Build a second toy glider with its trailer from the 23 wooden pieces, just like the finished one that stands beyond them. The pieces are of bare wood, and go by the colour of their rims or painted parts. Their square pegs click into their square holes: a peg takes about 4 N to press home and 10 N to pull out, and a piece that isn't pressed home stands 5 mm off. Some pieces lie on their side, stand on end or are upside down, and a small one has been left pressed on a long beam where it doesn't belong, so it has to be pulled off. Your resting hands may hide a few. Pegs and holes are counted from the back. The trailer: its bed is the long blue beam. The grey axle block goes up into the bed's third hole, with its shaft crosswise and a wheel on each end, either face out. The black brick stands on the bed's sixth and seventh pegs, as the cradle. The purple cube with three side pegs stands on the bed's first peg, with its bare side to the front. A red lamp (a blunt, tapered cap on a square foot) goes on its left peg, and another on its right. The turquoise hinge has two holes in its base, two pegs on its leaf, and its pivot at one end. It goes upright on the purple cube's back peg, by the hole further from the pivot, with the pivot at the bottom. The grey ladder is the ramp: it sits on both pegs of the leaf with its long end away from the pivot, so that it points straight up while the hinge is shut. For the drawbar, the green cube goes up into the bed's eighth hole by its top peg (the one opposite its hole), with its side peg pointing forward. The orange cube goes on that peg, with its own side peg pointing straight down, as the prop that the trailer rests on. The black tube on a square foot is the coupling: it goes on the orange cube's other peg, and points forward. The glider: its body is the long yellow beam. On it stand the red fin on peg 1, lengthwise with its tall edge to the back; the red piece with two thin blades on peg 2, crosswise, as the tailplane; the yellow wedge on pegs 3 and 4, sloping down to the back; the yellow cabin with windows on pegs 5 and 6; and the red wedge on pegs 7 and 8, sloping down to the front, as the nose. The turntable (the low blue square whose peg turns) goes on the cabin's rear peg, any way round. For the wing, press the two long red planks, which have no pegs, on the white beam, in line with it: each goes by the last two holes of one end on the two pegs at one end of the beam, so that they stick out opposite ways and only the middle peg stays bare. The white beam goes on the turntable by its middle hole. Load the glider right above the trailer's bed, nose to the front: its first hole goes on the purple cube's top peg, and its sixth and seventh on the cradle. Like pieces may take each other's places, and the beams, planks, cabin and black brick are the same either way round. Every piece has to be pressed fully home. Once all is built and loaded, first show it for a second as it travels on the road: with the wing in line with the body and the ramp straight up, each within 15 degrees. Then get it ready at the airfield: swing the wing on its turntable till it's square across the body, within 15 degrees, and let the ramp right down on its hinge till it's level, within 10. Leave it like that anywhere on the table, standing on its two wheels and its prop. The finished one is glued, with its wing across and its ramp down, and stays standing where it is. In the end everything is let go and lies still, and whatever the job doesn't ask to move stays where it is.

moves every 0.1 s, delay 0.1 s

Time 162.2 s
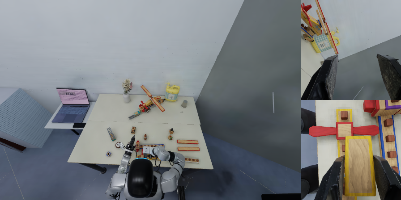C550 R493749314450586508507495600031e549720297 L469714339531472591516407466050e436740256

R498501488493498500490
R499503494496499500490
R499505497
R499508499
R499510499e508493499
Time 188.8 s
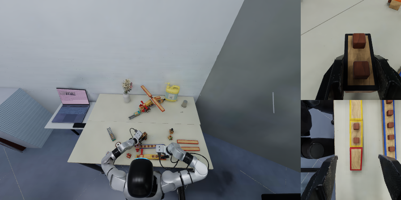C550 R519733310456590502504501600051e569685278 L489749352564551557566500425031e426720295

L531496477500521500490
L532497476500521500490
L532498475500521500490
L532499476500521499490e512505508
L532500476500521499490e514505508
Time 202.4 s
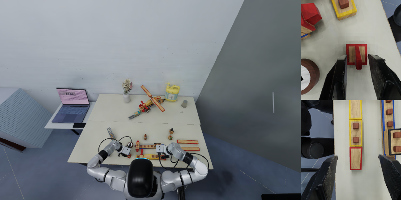C550 R519733310456590501505501600051e569685278 L453761316546587482464500407027e412702285

L503506498
L503504499
L502502499500501500474
L502502499500501500474
L502501499500501499487
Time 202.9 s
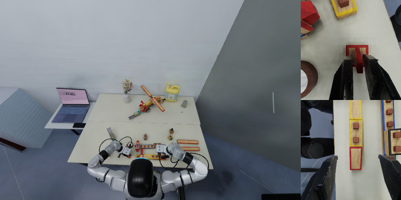C550 R519733310456590501505501600051e569685278 L453762316546587483464500407005e412703285

L502501498
L502501498
L502501499
L501501499
L501501499
L501501499
L501501499
hold
L501501499
hold
L501501499
L501495499
L500488499
L500478499
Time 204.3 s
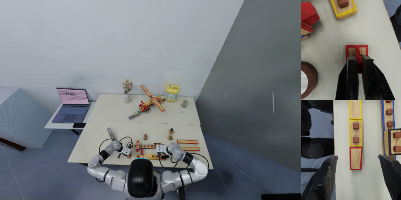C550 R519733310456590501505501600051e569685278 L454762315546587482462501407006e412702285

L499469502
L513473502501493500495
L527481500501487500495
L536487498501482500496
L533489498501482500496
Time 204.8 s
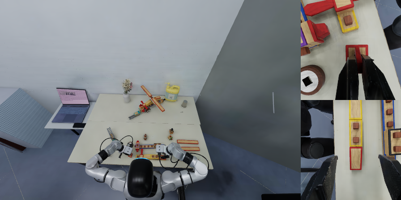C550 R519733310456590501505501600051e569685278 L461753314547587488473501404006e412698285

L522492498500487500496
L518494498500489500496
L517494500500490500496
L517494499500491500496
L514495499500492500495
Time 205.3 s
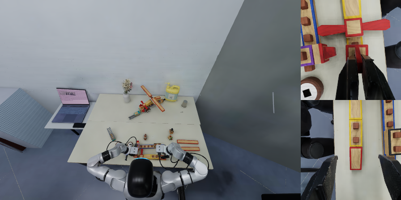C550 R519733310456590501505501600051e569685278 L470751313549587496490501401006e413699288

L509496500500494500495
L505499501500496500496
L502503502
L501505502
L500507501
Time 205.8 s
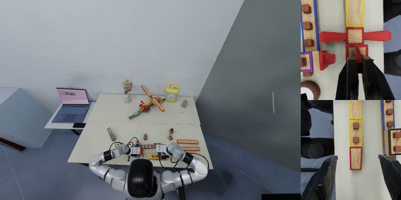C550 R519733310456590501505501600051e569685278 L473751312549587498495500400006e414701290

L499507502
L499504503
L500501503
L500499503
L500499502
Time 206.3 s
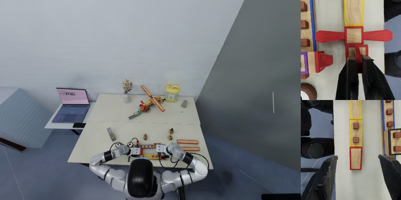C550 R519733310456590501505501600051e569685278 L473753312549587498496500400006e414702290

L499499502
L499499502
L499499502
L499499502
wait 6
L499502500
L498505501501500499495
L499506500
L500507498
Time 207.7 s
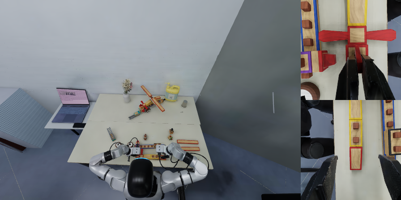C550 R519733310456590501505501600051e569685278 L472754313550587500496502400006e414702289

L501505498
L501504498
L501503498
L501502497
L502502497
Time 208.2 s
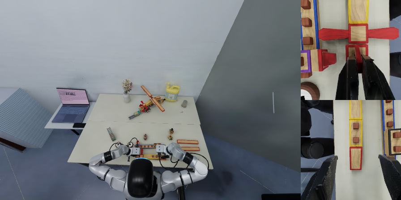C550 R519733310456590501505501600051e569685278 L472754314549587500496503400006e414702289

L502502497
L501502497
L500501498
hold
hold
